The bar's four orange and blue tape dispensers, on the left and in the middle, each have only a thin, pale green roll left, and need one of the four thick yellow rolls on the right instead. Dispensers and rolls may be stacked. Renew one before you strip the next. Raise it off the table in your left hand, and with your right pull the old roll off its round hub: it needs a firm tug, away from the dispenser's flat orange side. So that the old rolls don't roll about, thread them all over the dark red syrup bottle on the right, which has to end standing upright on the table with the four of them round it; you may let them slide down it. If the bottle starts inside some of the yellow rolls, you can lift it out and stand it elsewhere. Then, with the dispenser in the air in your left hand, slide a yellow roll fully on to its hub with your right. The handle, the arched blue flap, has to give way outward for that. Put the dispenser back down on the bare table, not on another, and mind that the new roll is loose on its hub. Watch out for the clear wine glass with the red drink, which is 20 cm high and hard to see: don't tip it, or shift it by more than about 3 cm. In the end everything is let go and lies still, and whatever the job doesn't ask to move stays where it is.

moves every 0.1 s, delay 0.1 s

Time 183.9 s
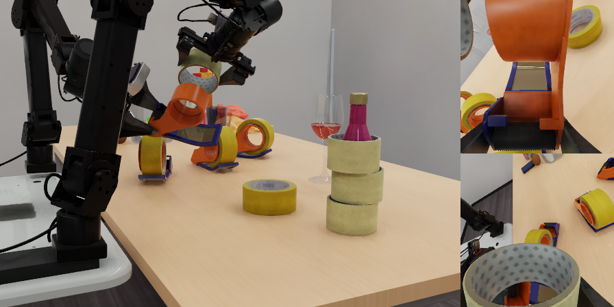C511 R478509529449551570584548526085 L459534521588545513481560422060

R500503499
R500503499
R500503499
R500502500
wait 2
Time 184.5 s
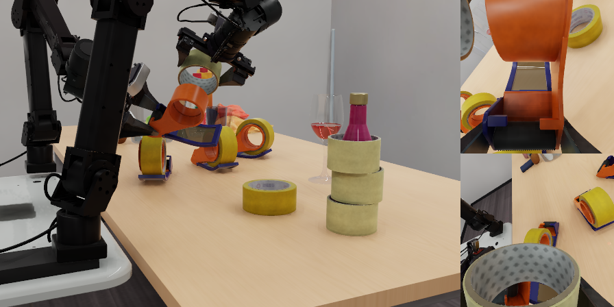C511 R478510528450552569584548525085 L459534521588545513480560422060

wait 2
R508496491502504498490
R515491483505508496490
R523484477508511493490
R525480476510512491490
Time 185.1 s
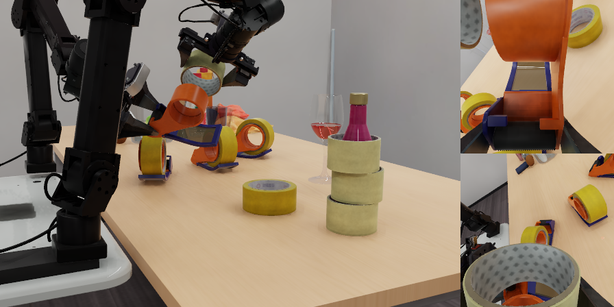C511 R481509524455551573587546521085 L459534521588545513480560422060

R521484480508510492490
R521484479508510493490
R523485476508511492490
R521485478508510493490
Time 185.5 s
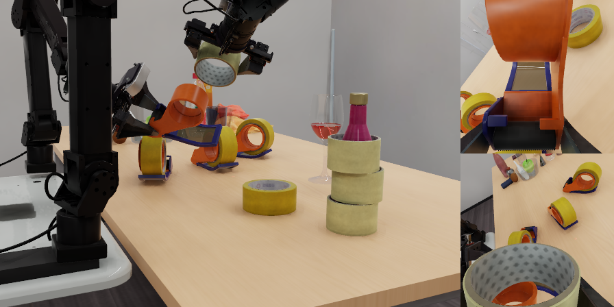C511 R489504515472548583593536511085 L459534521588545513480560422060

R521484479509510493490
R522484477509511492490
R520485479508510493490
R520485479509509492490
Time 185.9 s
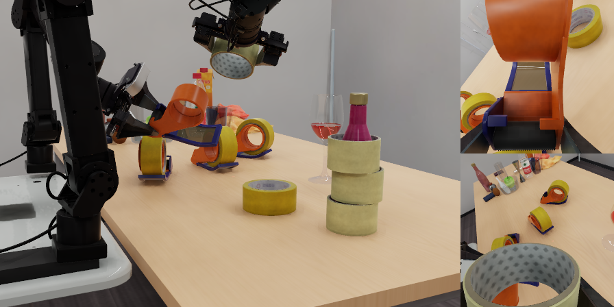C511 R497500505489542590596527499085 L459534521588545513480560422060

R522487476509510492490
R521488478508509492490
R521487478508510492490
R522488475509511491490
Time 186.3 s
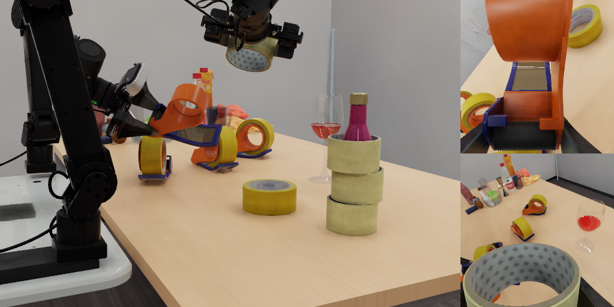C511 R505497496505534594597520488085 L459534521588545513480560422060

R520489478508510492490
R521489478508509491490
R523490475509510491490
R521491478508510492490
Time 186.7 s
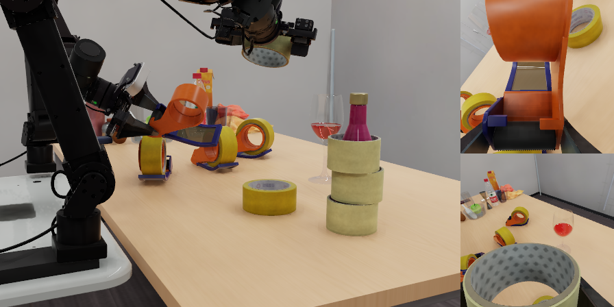C511 R513495487521524595596514475085 L459534521588545513480560422060

R520490478508510491490
R522491474508511490490
R520492477507510491490
R521493477507510491490
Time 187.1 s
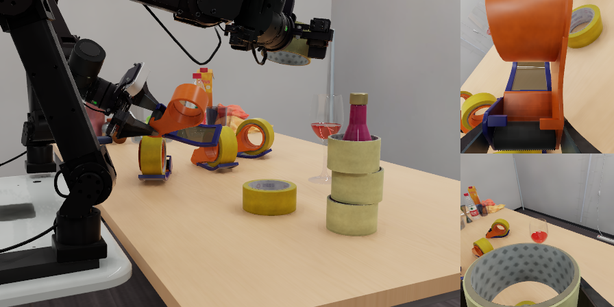C511 R522495478536513592592509462085 L459534521588545513480560422060

R523494473508512490490
R521494476506511491490
R521495476507511491490
R522497475507512491490
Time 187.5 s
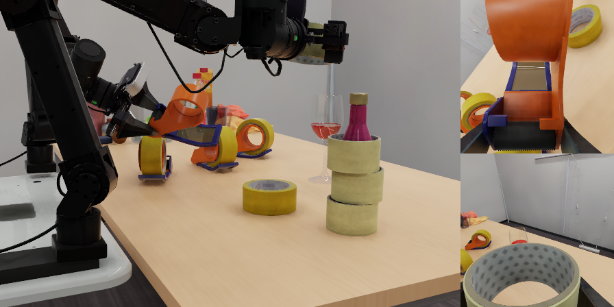C511 R529495469548502588588505452085 L459534521588545513480560422060

R523498474507513491490
R514494484504508493490
R510496487503507494490
R510500487503506495490
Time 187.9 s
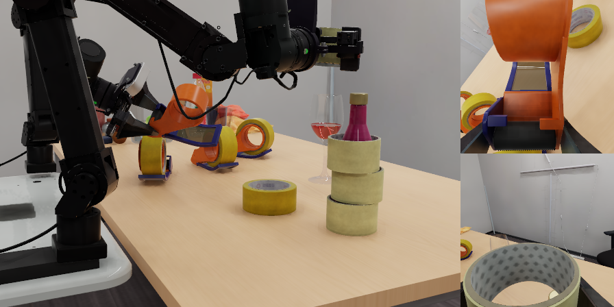C511 R535496462557493582582503443085 L459534521588545513480560422060

R511502486503507495490
R510499488503506495490
R508497490503506495490
R507498491502506496490
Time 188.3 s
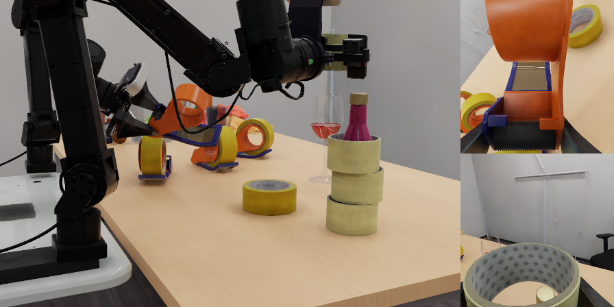C511 R538498459561489579579502439085 L459534521588545513480560422060

R507498491502505496490
R507499490502505496490
R507499490502505496490
R505497493502504497490
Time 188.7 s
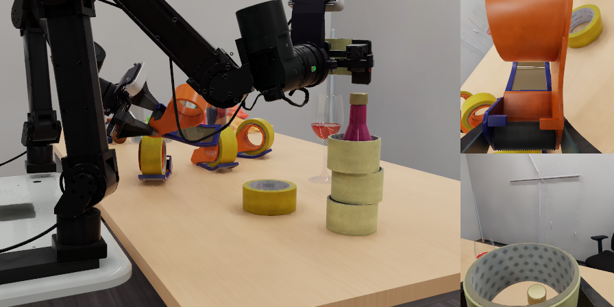C511 R539500457563486576577502437085 L459534521588545513480560422060

R503495495501503497490
R502495496501503498490
R503496496501503498490
R503496496501503498490
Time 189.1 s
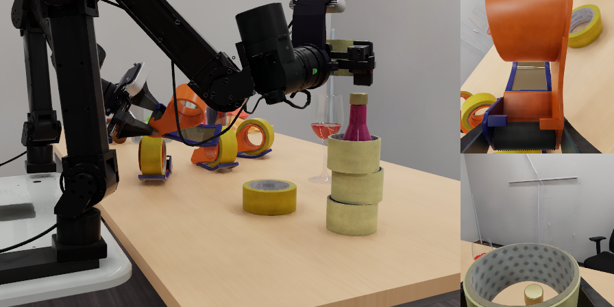C511 R540500456564485576577502436085 L459534521588545513480560422060

R502496496500503498490
R502497497
R501498498
hold
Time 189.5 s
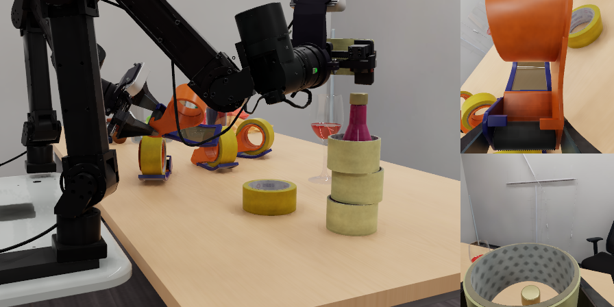C511 R541499456565484574575502434085 L459534521588545513480560422060

hold
hold
hold
hold
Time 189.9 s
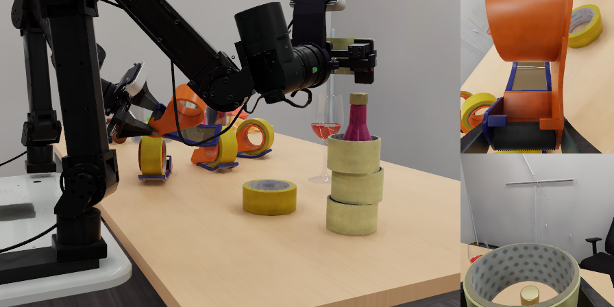C511 R541499455565484574575501434085 L459534521588545513480560422060

R506502506
R512504513
R519509521500500502490
R523512524
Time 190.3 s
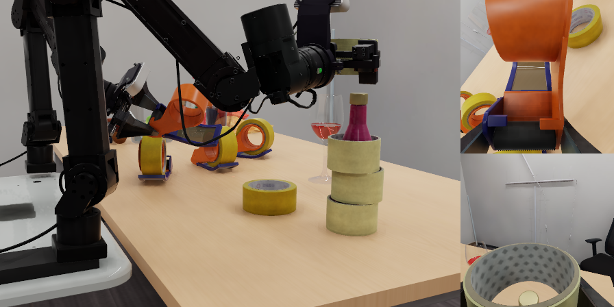C511 R543500458565484574575501434085 L459534521588545513480560422060

R518522518
R511530511499500501490
R504530505
R500525503
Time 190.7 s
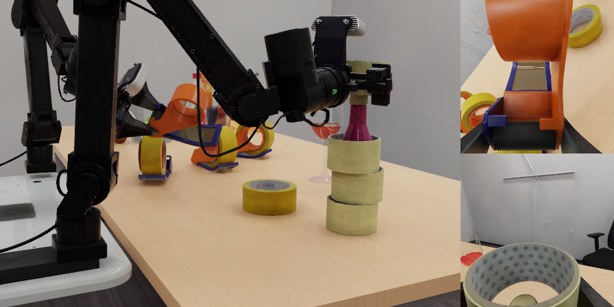C511 R550509464566487574575503434085 L459534521588545513480560422060

R498520502
R498511502
R498509502
R498510502
